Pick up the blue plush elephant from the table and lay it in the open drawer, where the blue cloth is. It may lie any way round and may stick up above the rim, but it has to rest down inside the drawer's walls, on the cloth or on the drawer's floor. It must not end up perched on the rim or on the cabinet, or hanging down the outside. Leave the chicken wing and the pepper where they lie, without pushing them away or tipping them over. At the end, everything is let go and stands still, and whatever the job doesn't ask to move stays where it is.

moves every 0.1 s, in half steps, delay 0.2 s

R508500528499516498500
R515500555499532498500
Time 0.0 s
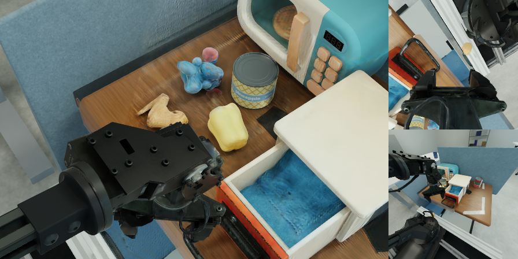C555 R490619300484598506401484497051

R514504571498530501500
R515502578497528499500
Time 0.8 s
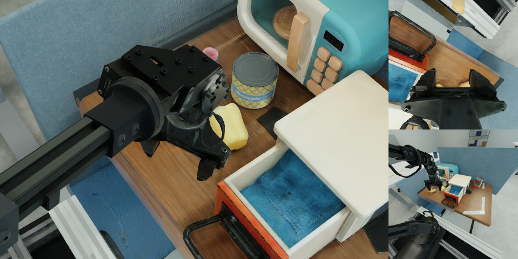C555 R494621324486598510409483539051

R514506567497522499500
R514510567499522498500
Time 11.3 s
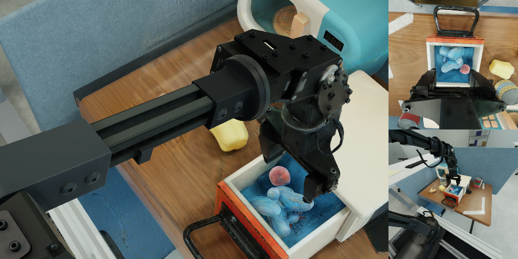C555 R524617314502600499438502578050

R500492504
R498492505
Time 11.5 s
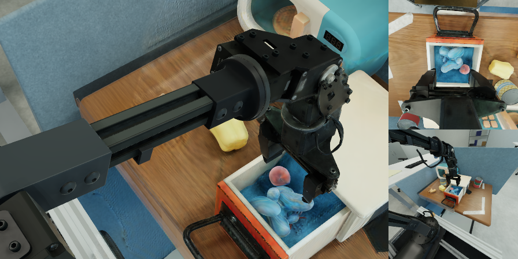C555 R523617314502600499438502578050

R499494503
R501496502
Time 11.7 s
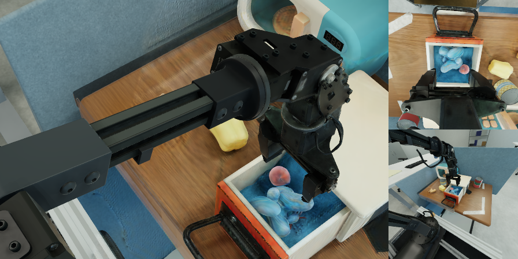C555 R523617314501600499437501578050

hold
hold
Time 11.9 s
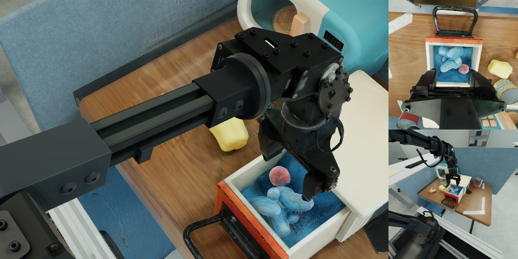C555 R523617315502600500437501578050

hold
hold
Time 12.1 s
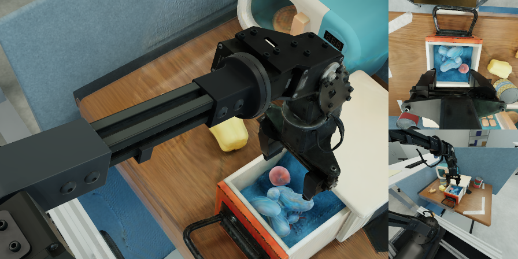C555 R523617315501600500437501578050

hold
hold
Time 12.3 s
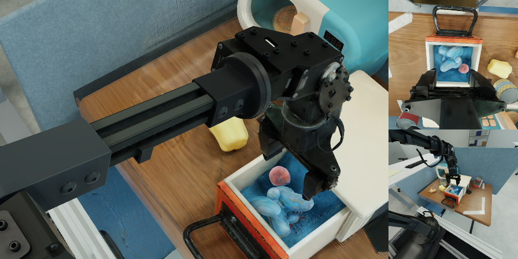C555 R523617315501600500437501578050

hold
hold
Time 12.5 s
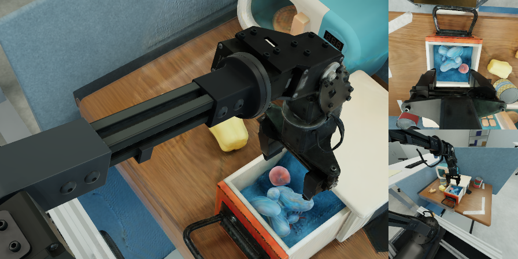C555 R523616315502600500437501578050

hold
hold
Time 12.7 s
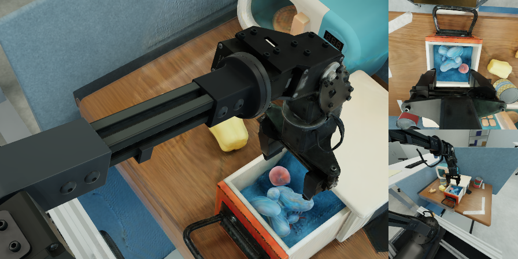C555 R523616315501600500437501578050

hold
hold
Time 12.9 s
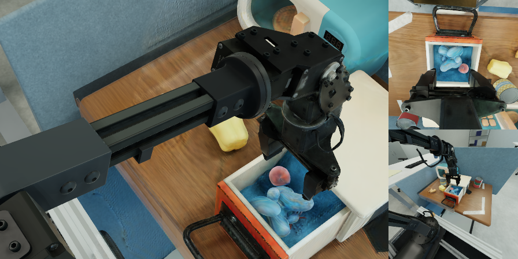C555 R523616315501600500437501578050

hold
hold
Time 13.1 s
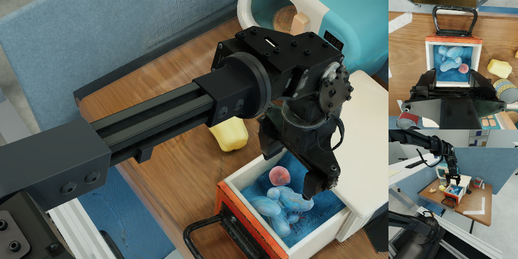C555 R523616315501600500437501578050

done
